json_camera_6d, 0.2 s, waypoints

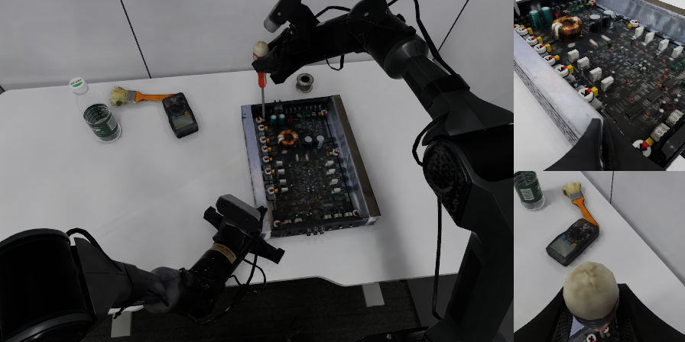R 13 -212 649, -71 -1 70, 42 -81 42, 28. L 7 86 682, 47 -45 76, 85 46 -25, 0. Camera 700, 0 -49 -87
{"right": {"position": [0.013, -0.212, 0.649], "rotation": [-0.563, -0.589, -0.579, 0.415, -0.808, 0.418], "gripper": 0.028}, "left": {"position": [0.007, 0.086, 0.682], "rotation": [0.239, -0.766, -0.596, 0.850, 0.462, -0.252], "gripper": 0.000}}

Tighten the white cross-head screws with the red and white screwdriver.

{"right": {"position": [0.010, -0.216, 0.661], "rotation": [-0.579, -0.465, -0.670, 0.178, -0.874, 0.452], "gripper": 0.000}, "left": {"position": [-0.004, 0.108, 0.700], "rotation": [0.294, -0.795, -0.531, 0.845, 0.476, -0.245], "gripper": 0.000}}
